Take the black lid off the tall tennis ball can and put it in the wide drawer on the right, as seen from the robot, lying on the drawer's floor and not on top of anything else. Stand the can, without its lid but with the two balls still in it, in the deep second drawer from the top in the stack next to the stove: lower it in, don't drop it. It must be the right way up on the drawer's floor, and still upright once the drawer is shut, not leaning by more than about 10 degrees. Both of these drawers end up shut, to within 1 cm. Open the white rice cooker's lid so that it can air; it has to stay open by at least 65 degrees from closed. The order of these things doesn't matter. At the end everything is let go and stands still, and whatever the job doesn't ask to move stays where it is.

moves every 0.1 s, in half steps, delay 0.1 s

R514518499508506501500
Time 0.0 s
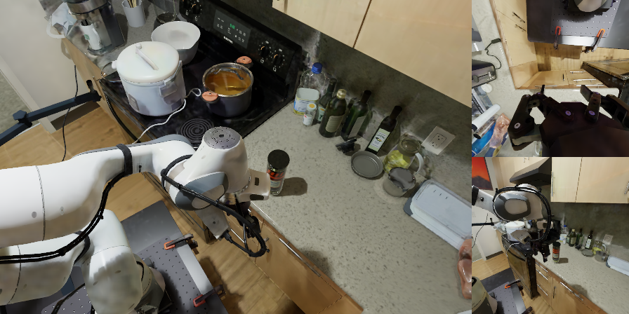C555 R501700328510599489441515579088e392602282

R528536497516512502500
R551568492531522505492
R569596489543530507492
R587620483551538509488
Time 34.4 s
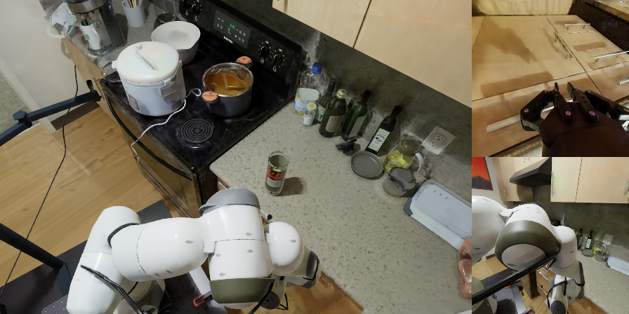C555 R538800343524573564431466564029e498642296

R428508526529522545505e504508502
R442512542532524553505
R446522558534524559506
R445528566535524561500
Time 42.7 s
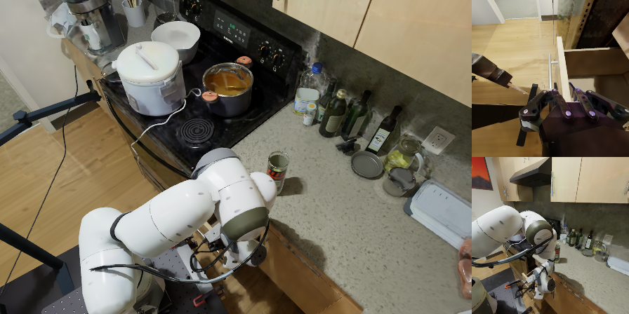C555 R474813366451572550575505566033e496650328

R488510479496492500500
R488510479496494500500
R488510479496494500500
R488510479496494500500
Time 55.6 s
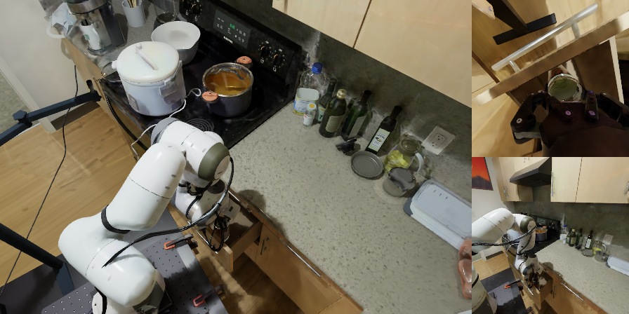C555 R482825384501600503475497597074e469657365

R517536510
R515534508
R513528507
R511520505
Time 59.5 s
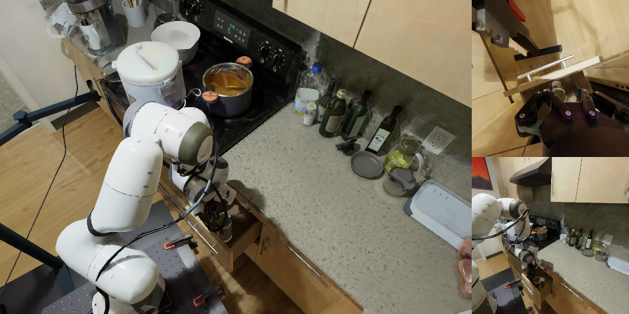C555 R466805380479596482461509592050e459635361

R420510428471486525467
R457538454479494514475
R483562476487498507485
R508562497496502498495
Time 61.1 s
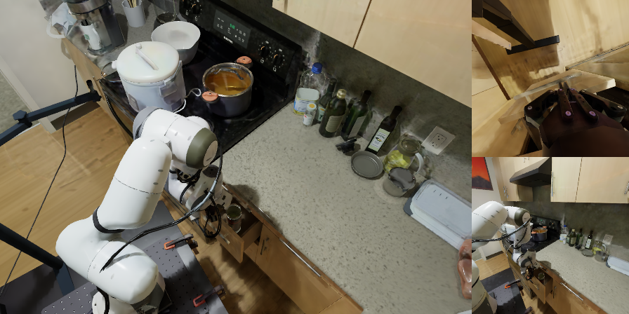C555 R470816387492599494466503594009e461646366

R503478475494518501500
R455486434476516521500
R424490408465514534500
R437522422473512527500
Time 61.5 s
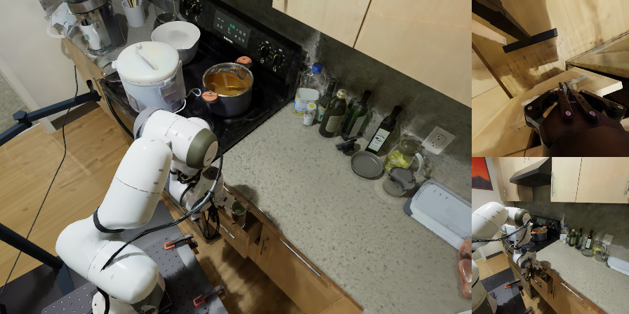C555 R470817383490599490473506596009e461647367

R460552448482510516500
R490556479494510503500
R508558499501512494500
R524540514509512489508
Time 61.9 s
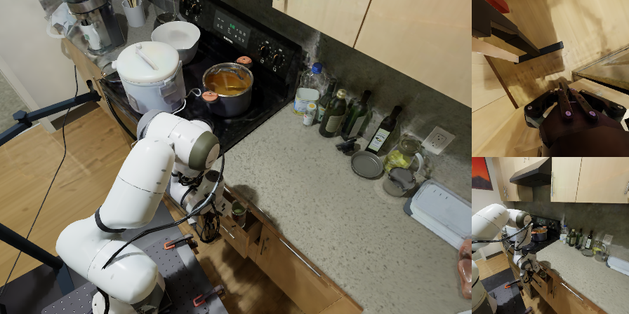C555 R466822377484598484474511596009e462650367

R535522522512514485508
R539506526512514483511
R541498526512514483505
R552494533516516478519
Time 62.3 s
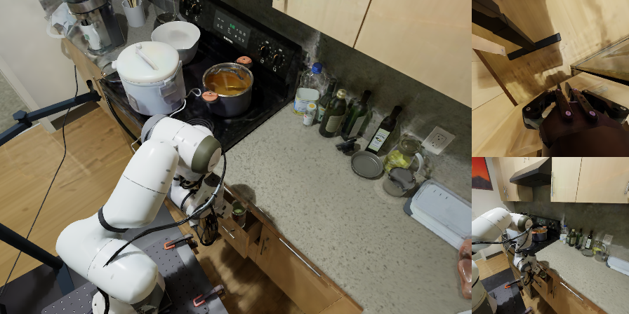C555 R470827380491599490478508597021e463656369

R567494539521518472515
R584494549524518465529
R593492560528518463519
R587492559524518465526
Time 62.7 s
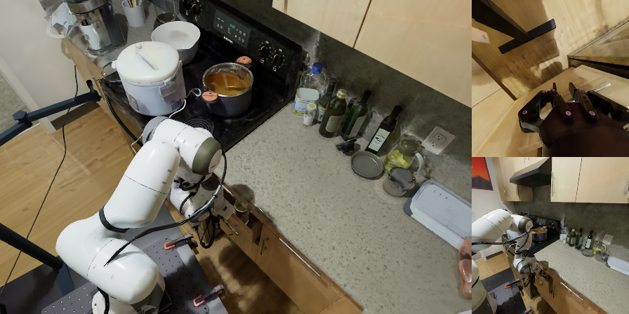C555 R477827384501600499484502599041e463659369

R582492556523516467519
R570490553520512476510
R558490550516510482500
R549490545513508487500
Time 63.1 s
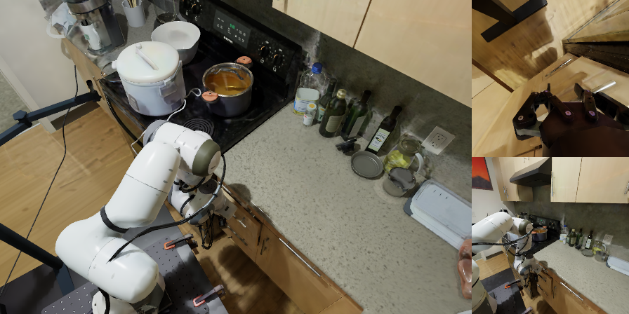C555 R487827390514599507488494599064e462663371

R547488541511506489500
R544488539511506489500
R547488541513506487500
R542488538511506489500
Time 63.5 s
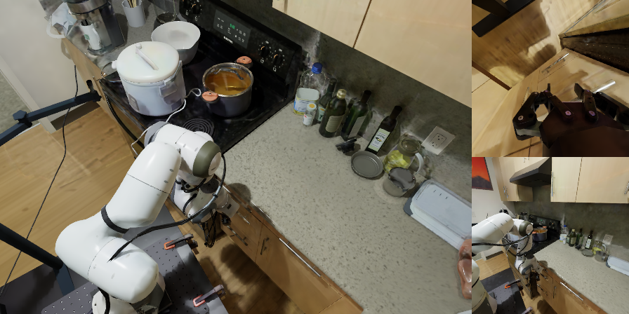C555 R491828394518598510488492599064e462665371

R542486538509506491500
R542486538509506491500
R542484538509506491500
R542482536509506491500
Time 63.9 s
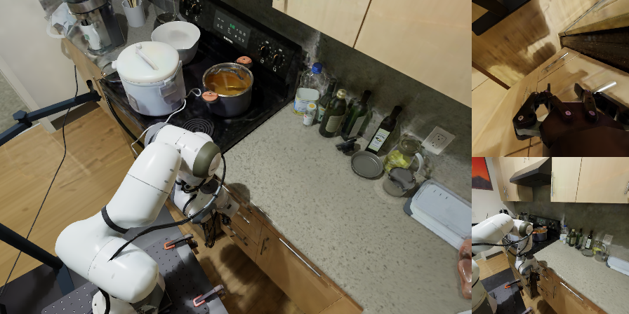C555 R491828394519598511488492599063e462666371

R542482536509506491500
R542482536509506491500
R542482536509506491500
R540482536509506491500
R540482536509506493500
R520476518506506499494
R498470498503506508494
R467444469496508519488
R435418441491510529492
R434366443491518529494
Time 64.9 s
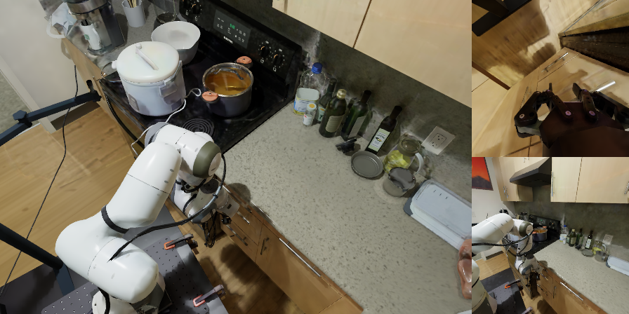C555 R489827392515598509490492599050e463661370

R445320458494526523500
R461286474498532516500
R466272480499534512500
R464268480499536510500
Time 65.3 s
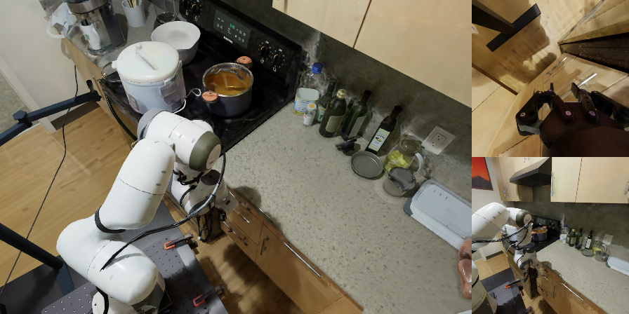C555 R486809391510599507500493600050e461644364

R461272478499536510500
R456276483499536508500
R451282491501538508500
R440290504505534512500
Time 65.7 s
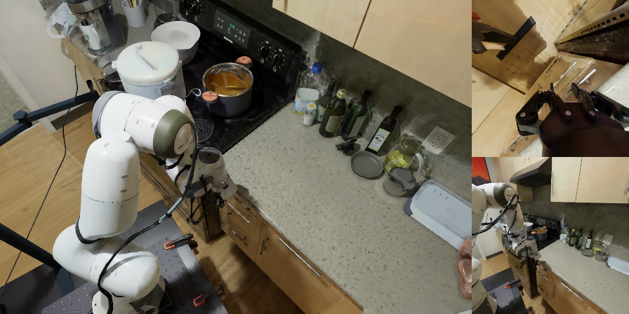C555 R486780392509599506516492598050e447618353

R429298516510530517500
R422312526514524523500
R423320530517522526500
R422328541519520528500
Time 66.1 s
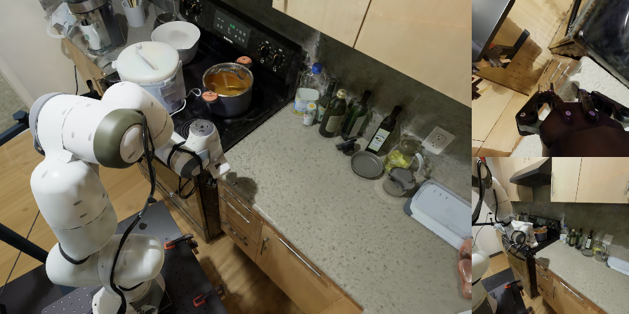C555 R480752400506599510528489595050e432602334

R421332551519518528500
R422334559519516526500
R427336566517514524500
R429338570516514522500
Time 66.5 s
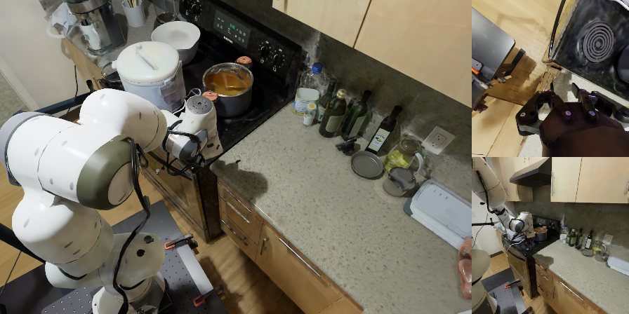C555 R470728411494598521536483592050e433595314

R431342574516516522500
R432346578517518524500
R430352582517518526500
R429358588519518528500
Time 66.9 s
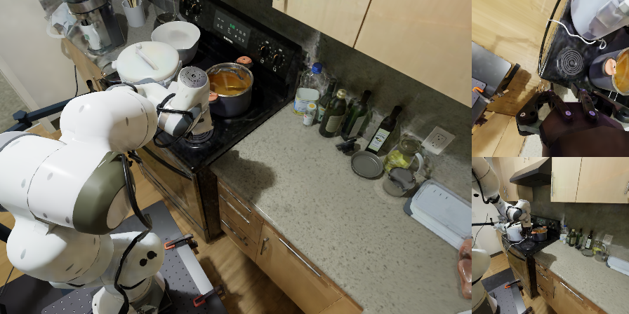C555 R460705425486594532543477587050e433594304

R430364594519518528500
R429376602517520526500
R427388610513520525500
R427412625508522521500
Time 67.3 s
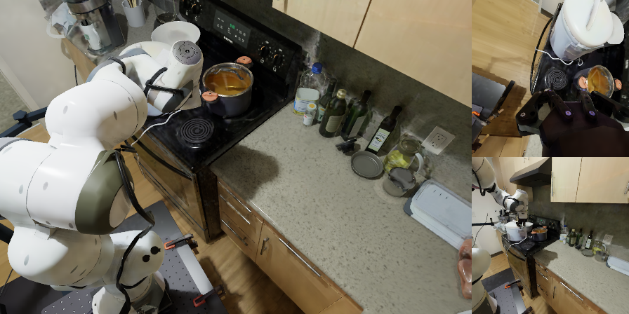C555 R449685441477586545552472581050e432594304

R426434639504524520500
R430468652502526518500
R433492662502528518500
R446506653502526516500
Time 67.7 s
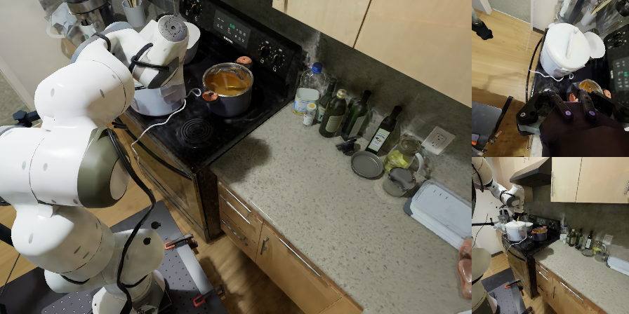C555 R436673459471581552561474575050e429595313

R457512641503526514500
R472510614503522510500
R483504588503520508500
R496500557501516506500
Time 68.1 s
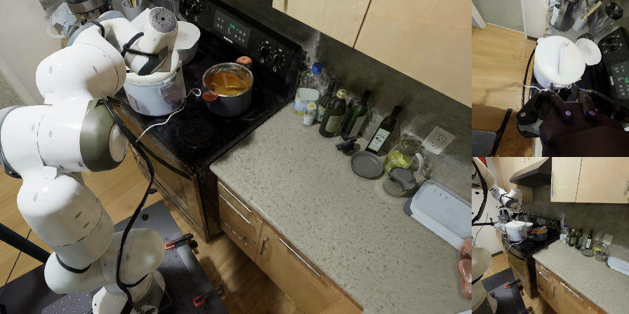C555 R427674478471578556568476569050e424599329

R505496532500512504500
R512494515500510504500
R513494505500510502500
R512496503498508502500
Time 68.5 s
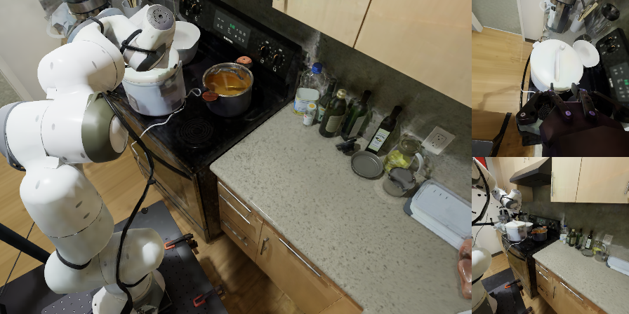C555 R425674483471577557570476567050e423601333

R512498501498508502500
R512500501498508502500
R512502499498508502500
R512502499498508502500
R512502499498508502500
R512502499498508502500
R512502499498508502500
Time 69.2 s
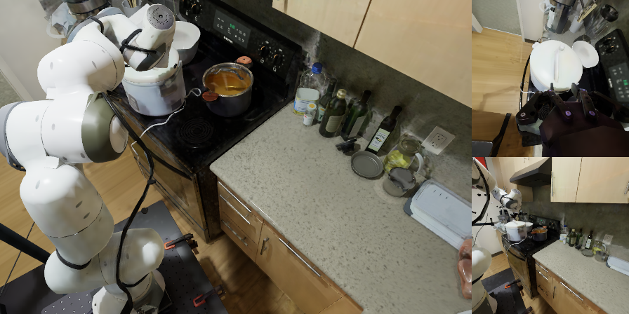C555 R425674484471576558571476567050e423601333

R512502499498508500500
R512502499
R510502497
R508504495
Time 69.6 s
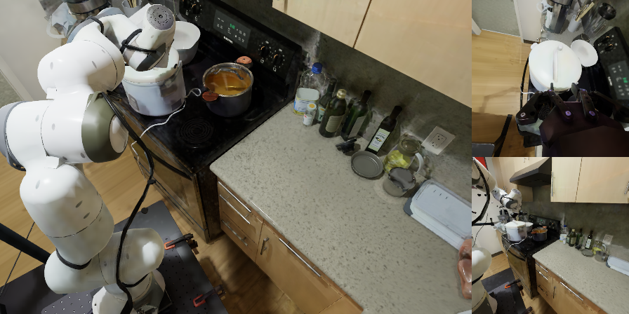C555 R426674484472576558573477565050e423601334

R508504495
R508504495
R508504495
R508504495
R508504495
R506502495
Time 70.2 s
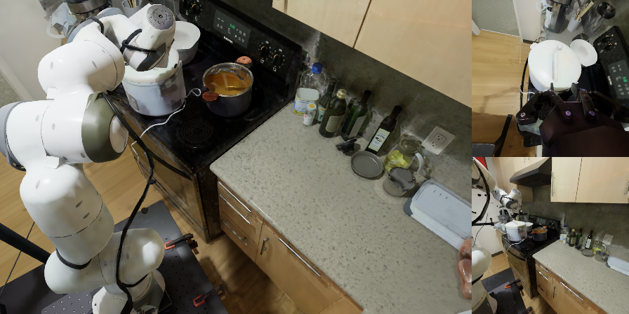C555 R426674484472576558573477564050e423601334

R504502496
R502502496
hold
hold
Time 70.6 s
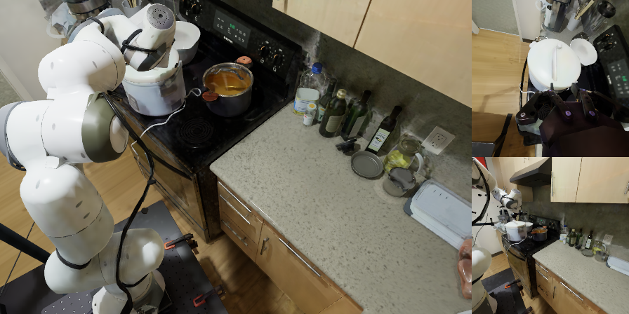C555 R427674484473577558573477564050e423601334

R484506516
R466512536
R445520564
R429526588500498500500
R425528603500498500494
R425530607502498500494
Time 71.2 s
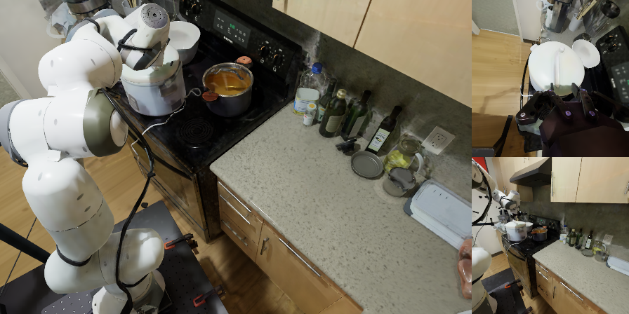C555 R419678491472577557573478565049e420605340

R438532595502498500494
R448534580
R462532562
R471530547
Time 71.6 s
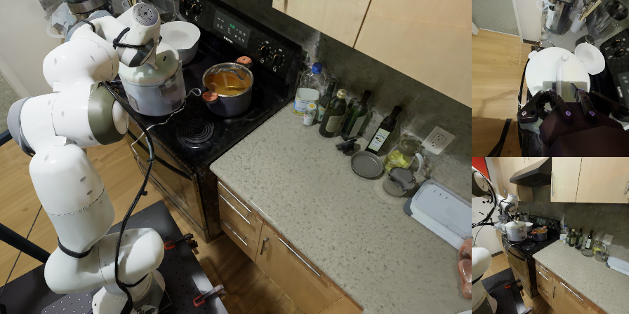C555 R412683500472577557572478566043e417610349

R476524537
R479518530
R479514526
R478514524
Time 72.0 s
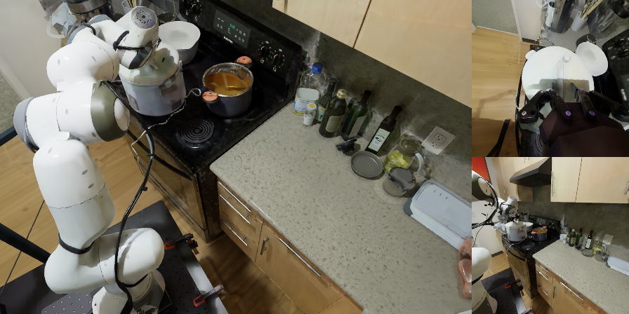C555 R410688504473578557572477566043e416614353

R480508520
R484502518
R486498516502500504460
R487494513502500504460
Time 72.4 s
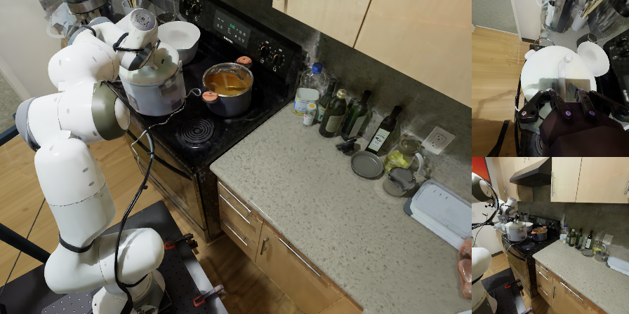C555 R409690505473578557572477566042e415615355

R487494511502500504460
R487494511502500504470
R489496511502500504479
R489496511502500504483
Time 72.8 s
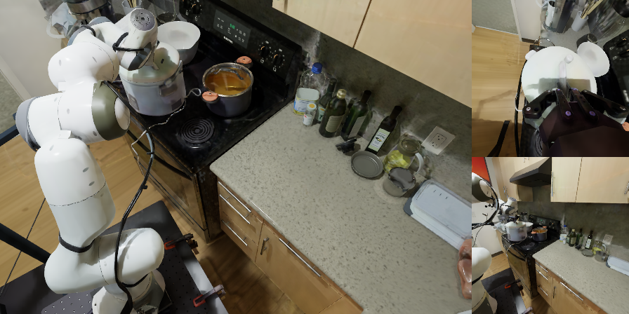C555 R409690505473578557572477565017e415615355

R489496511502500504483
R489496511502500504483
R489494511
R489496511
R489496511
R489496511
R489496511
R489496511
R489496511
R489496511
R489496511
R489496511
R489496511
R489496511
R500484504503500514490
R512474497504500522490
R524456495506498540490
R535438492510498551490
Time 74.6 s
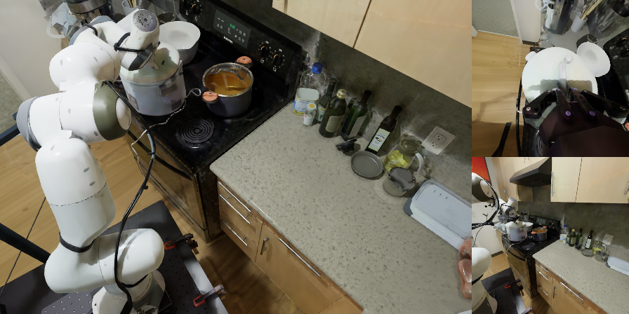C555 R409689505470576557574480565017e417615355

R547426491510496559490
R557422490513496561490
R565428489513496561490
R569432489515496561490
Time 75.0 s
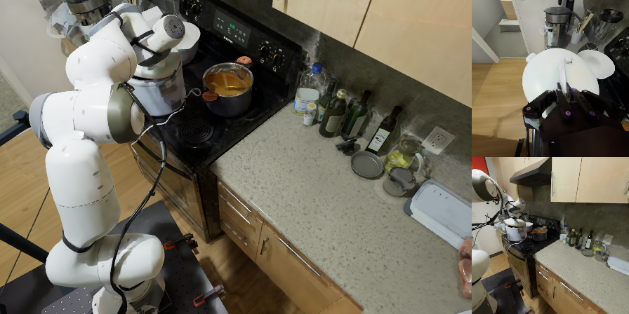C555 R414682504450562560577501564017e425614353

R573438490515498561490
R575442490517498561490
R578448492517498561490
R578452494519500560490
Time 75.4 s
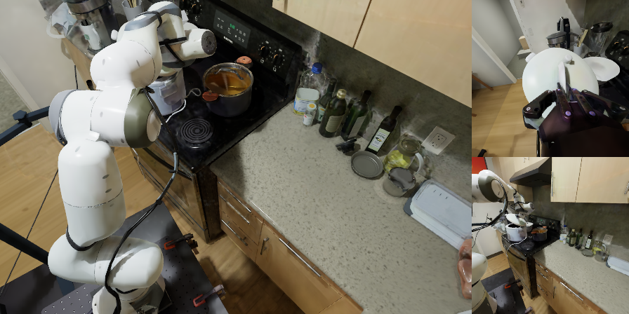C555 R423674502433541562573523564017e434614353

R580458495519500560490
R580464497519500562490
R582470499519500562490
R582474499519502562490
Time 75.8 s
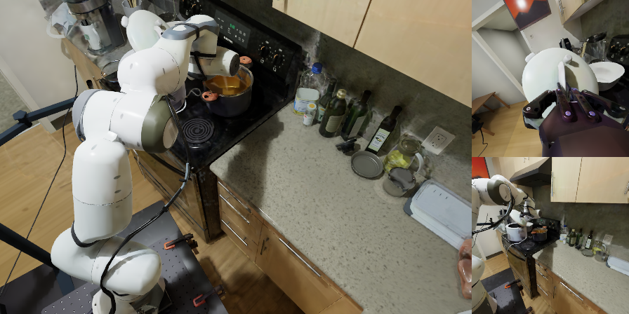C555 R434671500424516563563542565017e443618354

R583482501521502562490
R583488501519502562490
R583496501519502562490
R585502501519502564490
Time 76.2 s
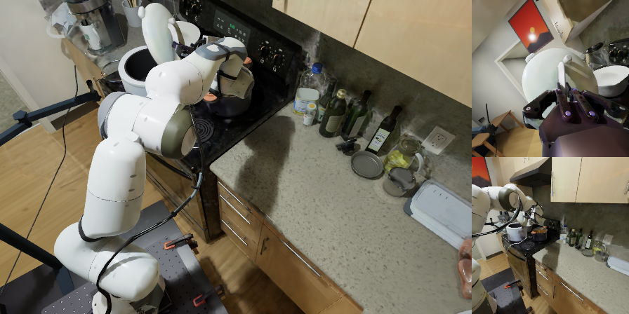C555 R444670498424489564549556567017e452625357

R579508502517502561490
R573512502516502557490
R559510502513502545490
R547508503512502535490
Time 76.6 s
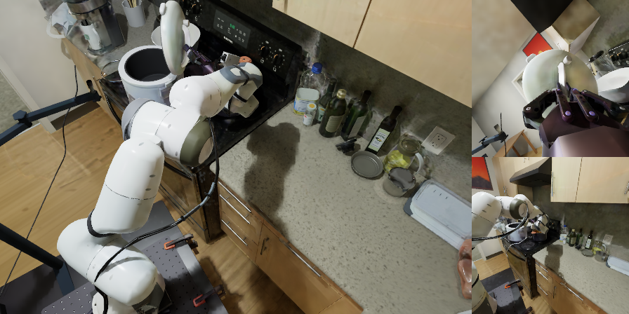C555 R454672497432464564531565570017e460634360

R532504503510502521490
R521498504509502511490
R514496502508502503490
R512494503508502501490
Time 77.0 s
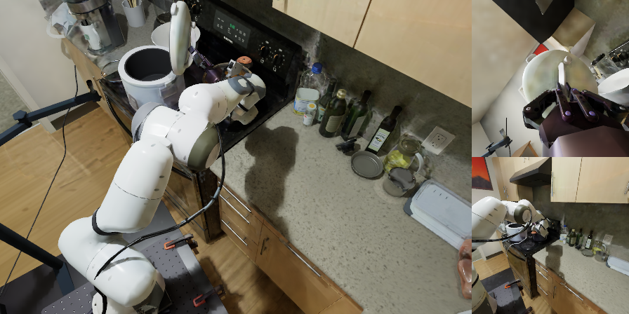C555 R458674497436456563523567571017e463639361

R512494501508502501490
R512494501508502501490
R512494501508502499490
R512494499508502499490
R506496499504502500517
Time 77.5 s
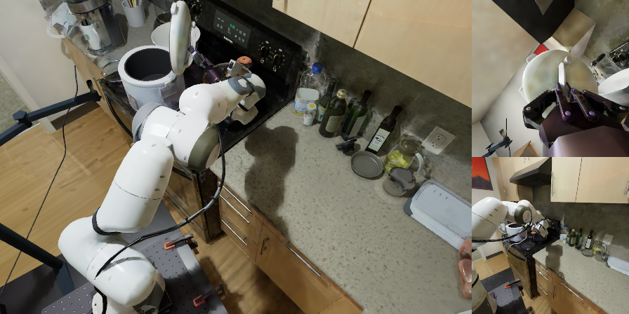C555 R458674498436455563523567571017e463640362

R500500498500500500517
R516504482500500500527
R533508466500500500520
R540494441502500500528
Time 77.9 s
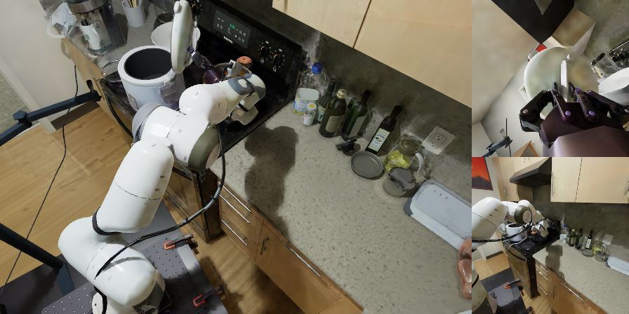C555 R458675497436456563523567570038e464640361

R542476419504500500519
R528452406504500500535
R514430402504502500527
R499426412502502498526
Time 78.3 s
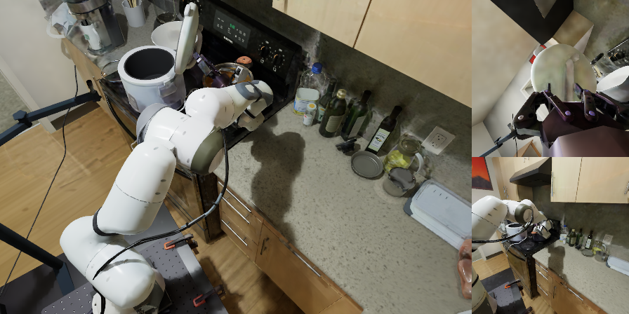C555 R464673488436455562521568571071e466636357

R490432423502502496516
R488452443502502496507
R490468459
R495480472
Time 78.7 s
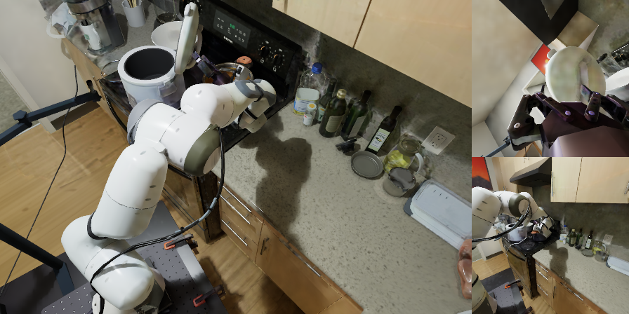C555 R464667481436456563521568570088e465628352

R498486478
R502486482506504497500
R502484484506504497500
R504482485506504497500
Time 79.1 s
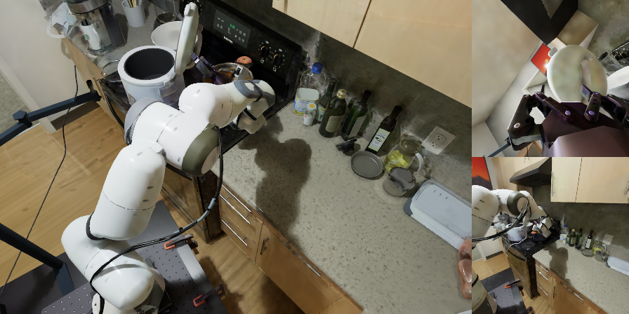C555 R463667480436456563521569569088e464626351

R504480485506504497500
R504480485506504497500
R504480485506504497500
R504480485506504497500
R504480485506504497500
R505482487506504497500
R503488490506504497500
R502494496
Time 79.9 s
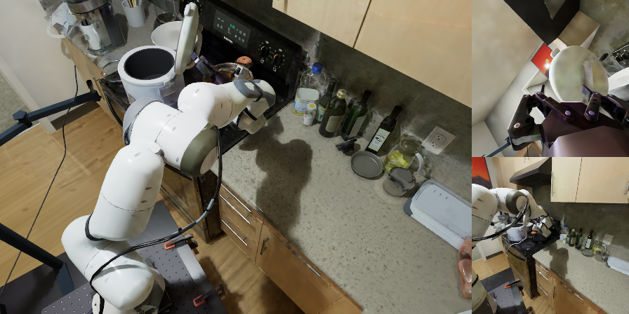C555 R463665479436456563522568570088e464625350

R502498498
hold
hold
hold
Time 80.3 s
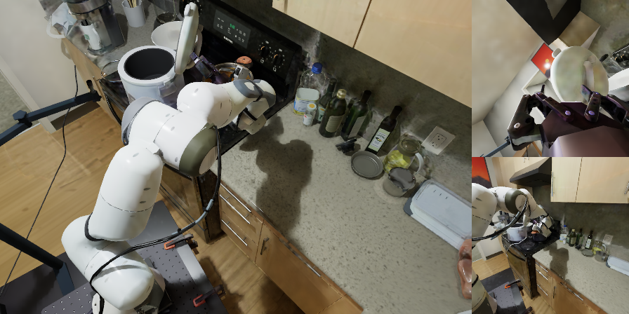C555 R463665478436456563523567570088e464624349

hold
hold
hold
hold
hold
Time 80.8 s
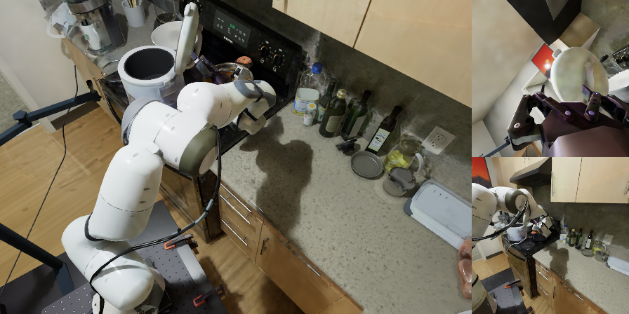C555 R463665478436456563523567571088e464624349

hold
hold
hold
hold
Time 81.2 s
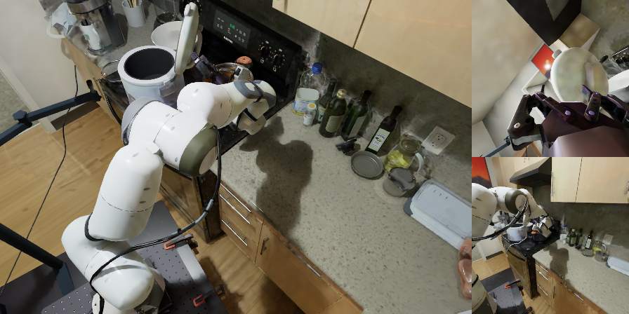C555 R463665478436455563523567571088e464624349

hold
hold
hold
hold
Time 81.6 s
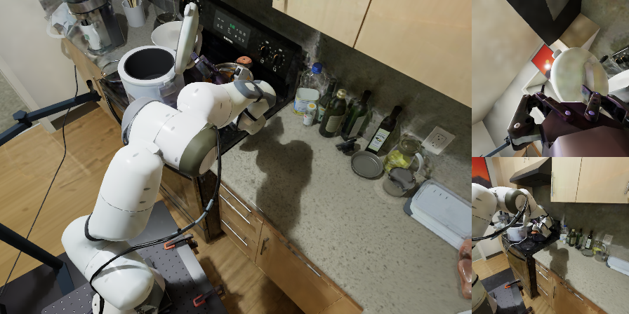C555 R463665478436455563523567571088e464624349

done
